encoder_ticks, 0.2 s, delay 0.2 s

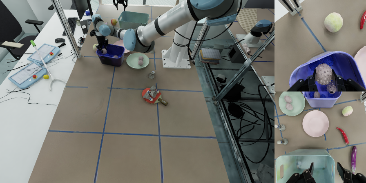R joints 63 -57 110 -119 128 -44, 558 -346 316, 0 -1 -100, 98 -19 0, 70. L joints -47 -164 -37 -104 -122 -18, 705 37 119, 0 0 -100, -59 -81 0, 47. Camera 369 1119 988, 0 -58 -82, -100 -2 1
2767,1399,3297,695,3506,1552,70,1513,180,1632,859,662,1843,47

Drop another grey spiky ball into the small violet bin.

2767,1399,3297,695,3506,1552,70,1513,180,1632,859,662,1843,70
